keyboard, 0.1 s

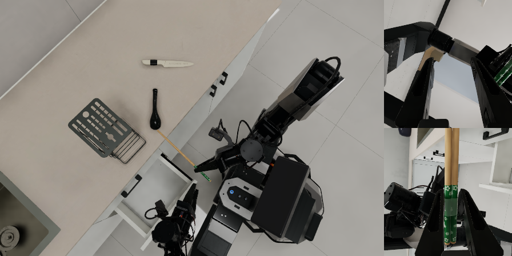R 20 704 37, -91 25 -32, 13 93 35, 14. L 10 775 -30, 36 38 85, -17 -87 46, 43. Camera 802, 0 97 23, 100 0 0

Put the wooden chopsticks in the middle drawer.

R> d8 r4 s6 k3 q1 j1 x14 L> d2 r16 w3 i4 e3 j2 x1
